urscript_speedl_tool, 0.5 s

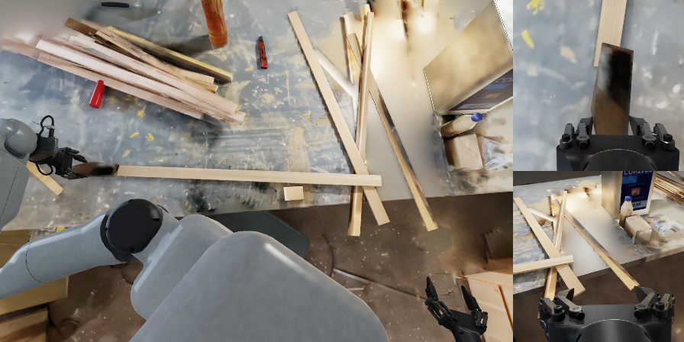R 501 727 -116, 20 59 78, 97 0 -24, 89. L -623 893 240, 5 100 -1, 11 -1 -99, 55. Camera 972, 0 97 25, 100 0 0

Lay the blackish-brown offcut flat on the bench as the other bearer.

speedl(in_tool([0.000, 0.000, 0.000, 0.00, 0.00, 0.00]), a=5) # right
rq_move(0) # right
speedl(in_tool([0.078, 0.236, 0.040, 0.03, 0.05, -0.10]), a=5) # left
rq_move(214) # left
